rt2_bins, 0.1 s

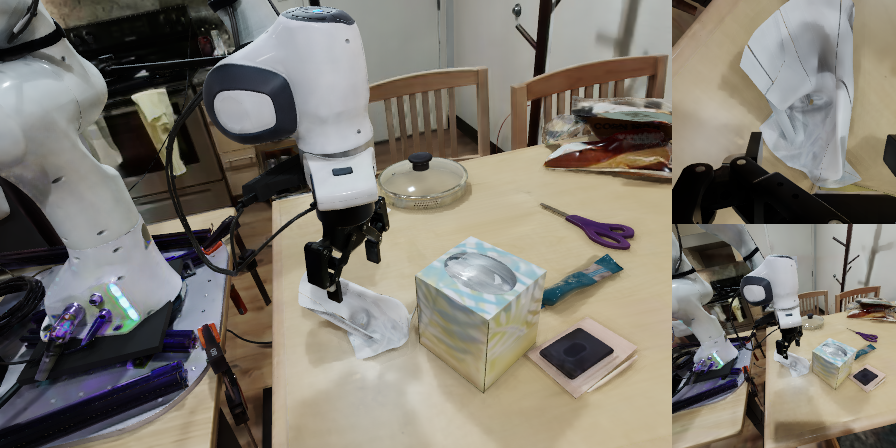R 356 -143 97, -2 2 -100, 74 67 -1, 88. Camera 316 -590 478, 5 85 -53, 97 -17 -17

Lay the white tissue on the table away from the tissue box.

0 128 128 126 128 128 128 0
